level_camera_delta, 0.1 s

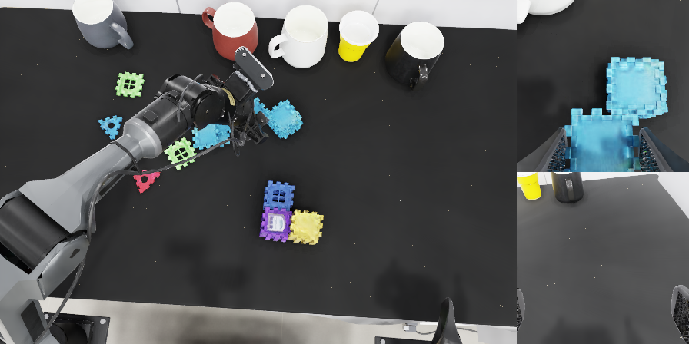R 301 597 -24, 19 44 88, 97 2 -22, 100. L -8 731 332, 40 86 32, 62 0 -78, 49. Camera 798, 0 96 28, 100 0 0

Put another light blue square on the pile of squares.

R500500500500500500500 L502500500500501500490
